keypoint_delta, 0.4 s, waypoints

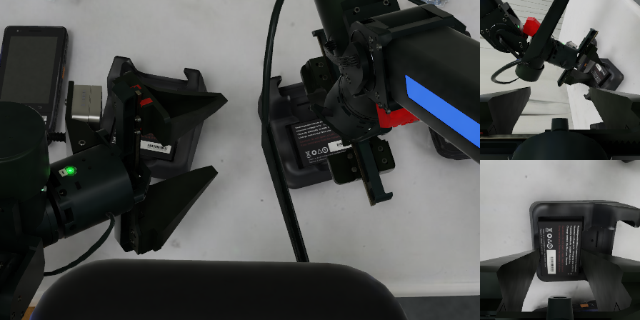R 88 796 489, -14 95 27, -27 -30 91, 46. L -29 652 396, 82 22 53, -11 97 -23, 83. Camera 849, 0 87 50, 100 0 0

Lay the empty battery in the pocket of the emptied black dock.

R500492497507504484499497512 L490498505491514497504506498
